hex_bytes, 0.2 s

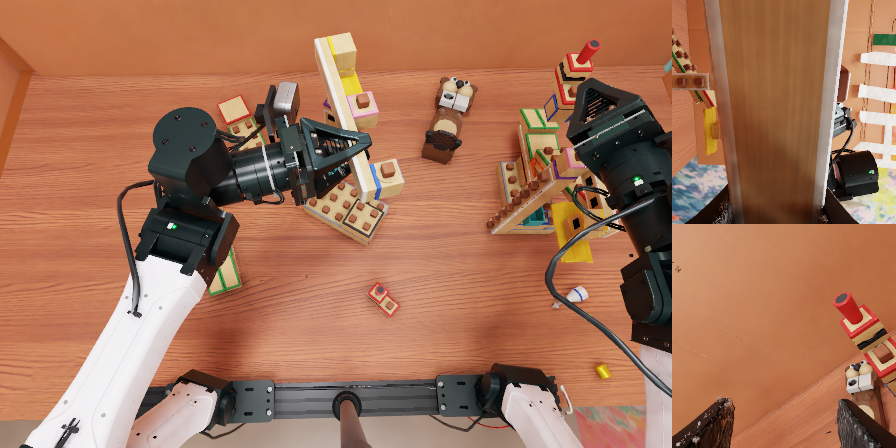R 298 367 280, -2 20 98, 76 63 -11, 46. L 26 399 238, 97 0 26, 0 -100 1, 31. Camera 796, 0 94 34, 100 0 0

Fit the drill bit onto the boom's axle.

83B91C83D72B80F81684780C7E980C80B7FF7F0FFF
